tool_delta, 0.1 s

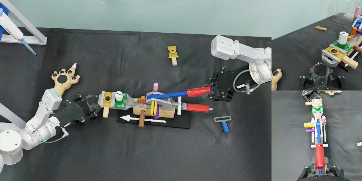R 188 782 390, -66 75 3, 10 5 99, 20. L -133 912 410, 74 29 61, 64 0 -77, 35. Camera 955, 0 89 45, 100 0 0

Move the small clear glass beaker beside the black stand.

R500500500500500500495 L501504505500500500494
